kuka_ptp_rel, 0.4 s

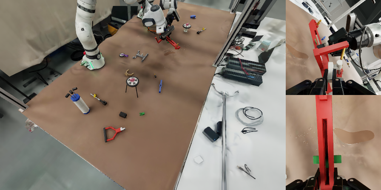R joints 48 26 0 -117 33 171 49, 481 3 120, 25 42 -87, -45 -75 -49, 27. L joints -8 20 -17 -144 -120 112 113, 413 121 154, 21 -97 -13, -53 -22 82, 11. Camera 855 -1124 852, -29 49 -82, 87 49 -2

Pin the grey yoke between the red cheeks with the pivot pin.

R: GRIP(0.4)
L: PTP_REL {A1 0.62, A2 -1.02, A3 0.54, A4 -0.22, A5 1.30, A6 -0.22, A7 -1.15}
L: GRIP(0.0)
